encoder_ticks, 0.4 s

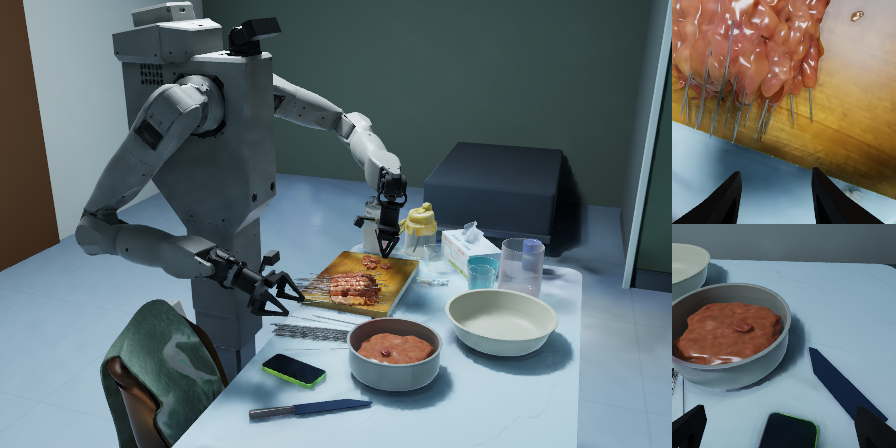R joints 41 -5 -18 129 -10 -20 11, 381 -349 189, 94 -1 -34, -1 -100 2, 89. L joints 52 51 -78 -107 -25 -17 77, 466 148 144, -8 -11 -99, -33 94 -8, 44. Camera 976 -1648 915, -33 88 -34, 94 35 0
2510,1994,1842,3515,1930,1822,2170,89,2643,2630,1162,835,1769,1859,2919,44

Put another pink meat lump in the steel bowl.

2511,1995,1843,3511,1930,1826,2170,89,2570,2791,1121,766,1526,1662,2760,44
